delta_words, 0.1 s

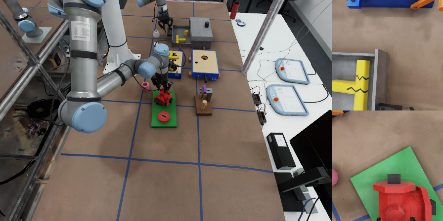R -18 857 769, 1 100 0, 89 -1 -45, 42. L 21 873 1499, 23 97 -8, -97 23 -1, 35. Camera 986, 1 82 58, 100 -1 0

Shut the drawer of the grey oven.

R right 0 close 1 L left 5 up 5 away 68 tipaway 5 cw 2 tipright 1 close 1
